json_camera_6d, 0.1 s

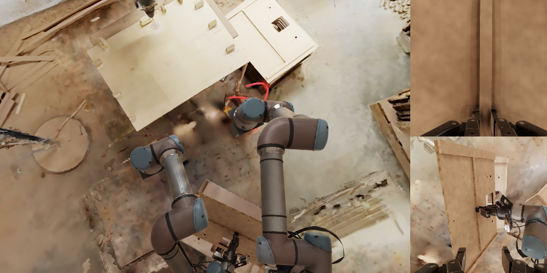R 256 482 990, -29 12 95, -49 83 -25, 50. L 174 556 1412, 33 -61 72, 25 -68 -69, 17. Camera 1894, 0 -15 -99
{"right": {"position": [0.256, 0.482, 0.990], "rotation": [0.823, 0.538, 0.184, -0.489, 0.834, -0.255], "gripper": 0.050}, "left": {"position": [0.174, 0.556, 1.412], "rotation": [-0.910, -0.409, 0.070, 0.251, -0.677, -0.692], "gripper": 0.017}}

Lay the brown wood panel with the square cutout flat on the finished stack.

{"right": {"position": [0.256, 0.482, 0.990], "rotation": [0.823, 0.538, 0.184, -0.489, 0.834, -0.255], "gripper": 0.050}, "left": {"position": [0.153, 0.597, 1.418], "rotation": [-0.884, -0.461, 0.076, 0.335, -0.738, -0.585], "gripper": 0.000}}
